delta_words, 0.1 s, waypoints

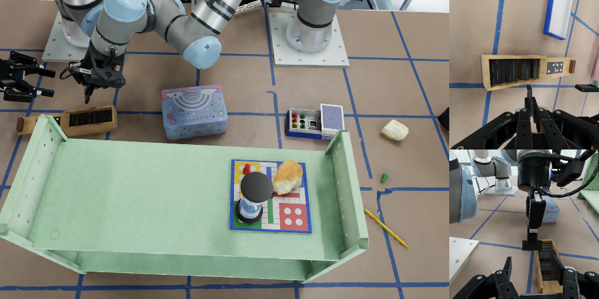R -416 680 567, 85 50 17, 19 0 -98, 64. L -332 711 573, -50 86 -6, -84 -50 -20, 7. Camera 807, 4 87 49, 100 -5 0

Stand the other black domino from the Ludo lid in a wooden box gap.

R left 30 up 18 near 5 tipleft 1 close 1 L right 5 down 22 near 45 tipaway 9 tipleft 2 close 7
